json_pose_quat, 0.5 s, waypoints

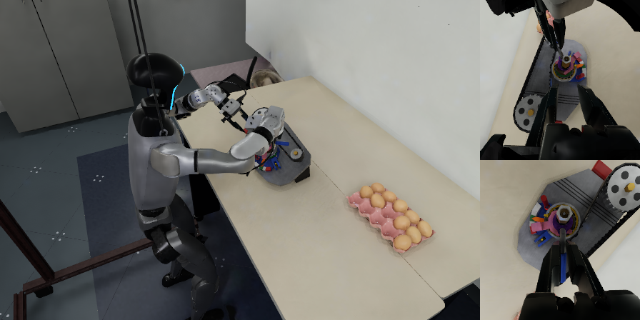R 366 -29 147, 18 38 -91, 61 68 40, 8. L 309 62 161, 51 -59 -63, -85 -22 -48, 30. Camera -68 -805 863, 28 68 -67, 93 -38 0
{"right": {"position": [0.366, -0.029, 0.147], "rotation": [0.018, 0.339, 0.916, 0.214], "gripper": 0.008}, "left": {"position": [0.309, 0.062, 0.161], "rotation": [0.042, 0.654, -0.621, 0.430], "gripper": 0.030}}

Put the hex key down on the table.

{"right": {"position": [0.364, -0.030, 0.153], "rotation": [0.020, 0.331, 0.921, 0.207], "gripper": 0.000}, "left": {"rotation": [0.042, 0.654, -0.621, 0.431], "gripper": 0.031}}
